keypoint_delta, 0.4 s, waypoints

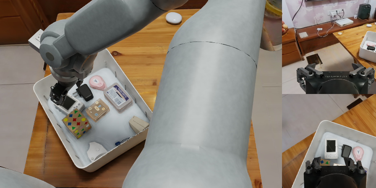R -257 741 435, -25 95 18, 59 0 81, 66. L -655 618 343, 35 56 75, 90 1 -43, 102. Camera 863, -6 86 50, 100 7 0

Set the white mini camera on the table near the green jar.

R475591517497500497502499504
